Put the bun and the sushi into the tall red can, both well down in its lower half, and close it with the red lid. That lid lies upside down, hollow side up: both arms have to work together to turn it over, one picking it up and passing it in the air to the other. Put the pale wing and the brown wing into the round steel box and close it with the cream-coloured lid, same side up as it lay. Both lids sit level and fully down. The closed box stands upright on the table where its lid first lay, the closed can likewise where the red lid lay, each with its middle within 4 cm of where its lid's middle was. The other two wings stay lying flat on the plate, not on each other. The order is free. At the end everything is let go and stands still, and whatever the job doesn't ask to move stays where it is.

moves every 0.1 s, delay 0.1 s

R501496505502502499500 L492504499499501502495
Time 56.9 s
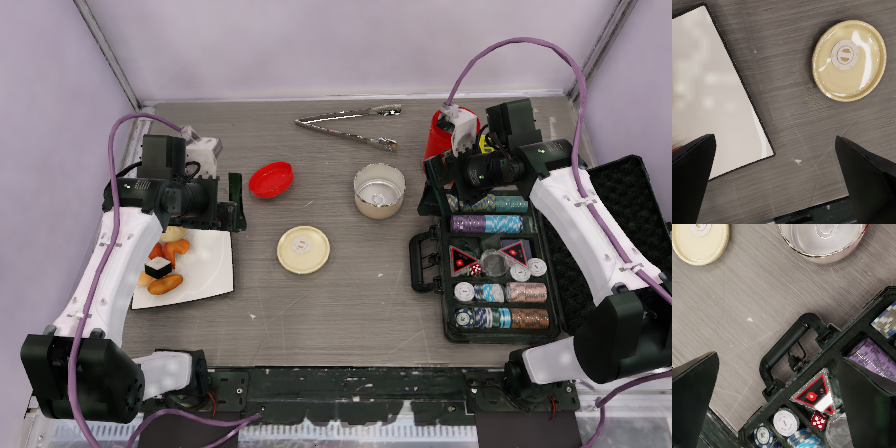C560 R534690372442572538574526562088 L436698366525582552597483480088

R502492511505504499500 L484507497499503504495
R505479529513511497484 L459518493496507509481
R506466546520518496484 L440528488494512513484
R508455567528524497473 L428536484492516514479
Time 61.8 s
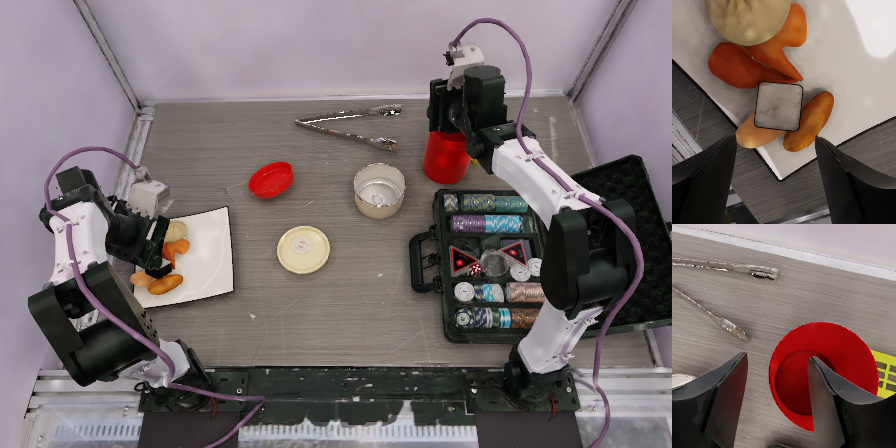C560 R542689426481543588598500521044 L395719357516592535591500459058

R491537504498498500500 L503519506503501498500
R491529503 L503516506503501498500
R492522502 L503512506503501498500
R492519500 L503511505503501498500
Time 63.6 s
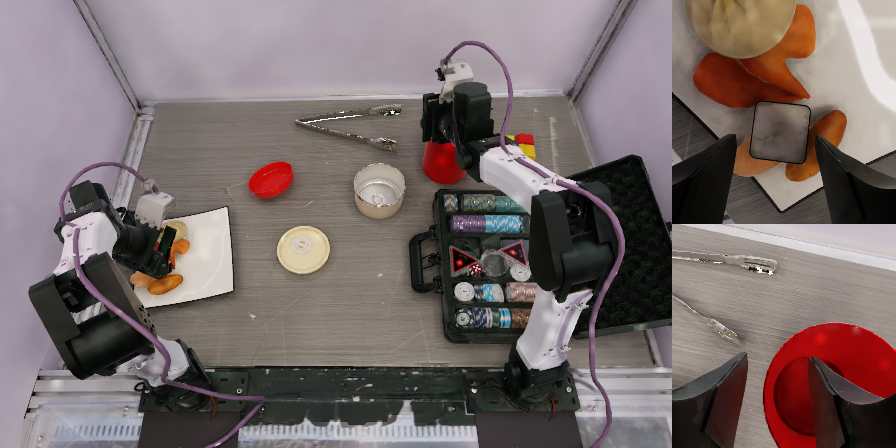C560 R541701431481542589598500521044 L394728358516592536591501459058

R495514492497498499500 L506502501501501497500
R495510494498498499500 L506502501501501497500
R497505497 L505502501501501497500
L505502501501501497500
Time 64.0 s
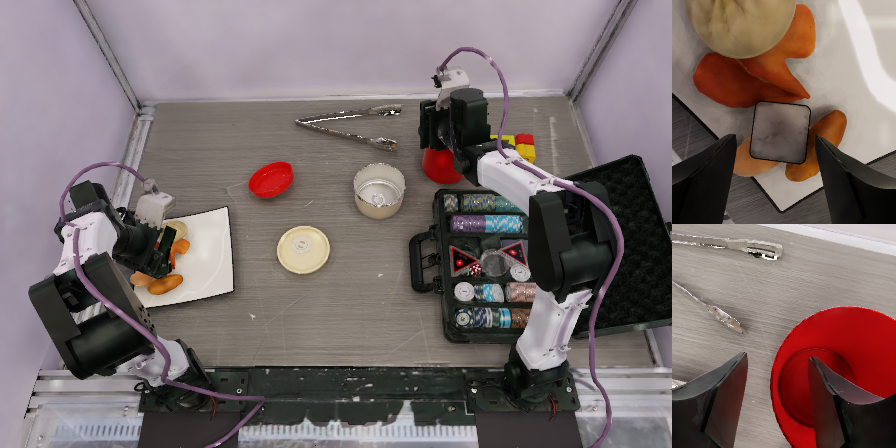C560 R540704429480545587598500522044 L394728358516592536591501459058

L505502501501501497500
L506502501501501497500
L506502501501501497500
L505502501501501497500
L505501501501501497500
L505501501501501497500
L505501501500501497500
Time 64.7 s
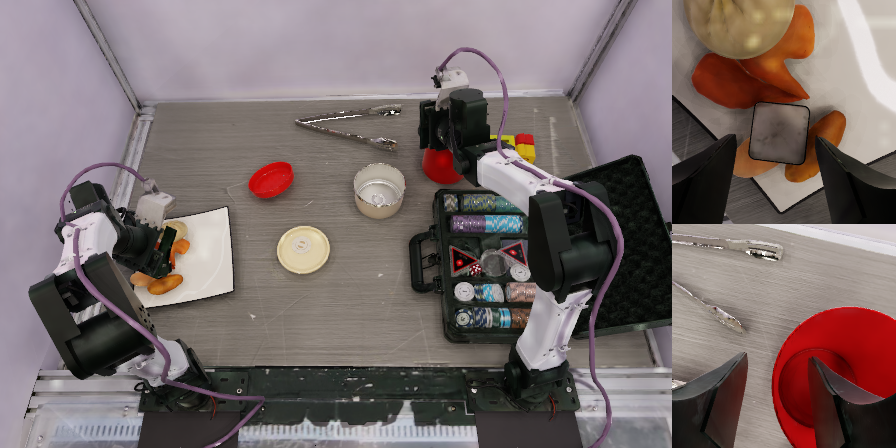C560 R539704429480544587597500522044 L395728358516592536591501459058

L505501501
L504501501
L504501501
L504500501
L504500501
L504500501
R501500500499500500460 L504500501501501498460
R501500500499500500460 L504500501501501497460
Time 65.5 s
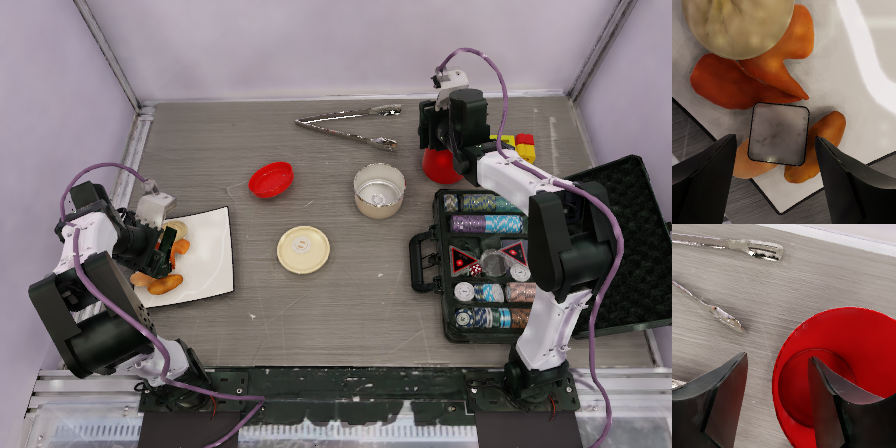C560 R539704429480544587597499522038 L395728358516592536591500459052

R501500500499500500469 L504500501501501497460
R501502499499500500489 L504500501501501497460
R501502499499500500489 L505500501501501498460
R501502499499500500489 L505500501501501498460
